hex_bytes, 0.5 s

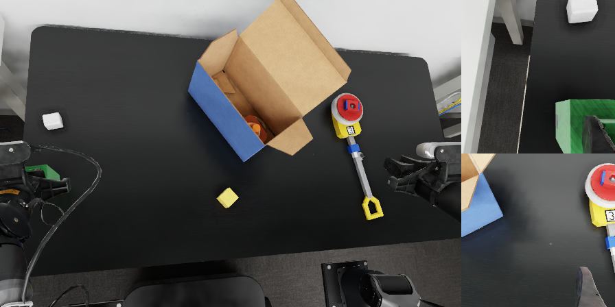R 493 571 153, -11 79 61, 99 2 15, 30. L -200 689 116, -9 86 50, 98 0 18, 18. Camera 850, 24 94 25, 97 -25 0

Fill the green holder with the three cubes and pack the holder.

800800800800800800B3B6D082891D7C976D7FEFFF
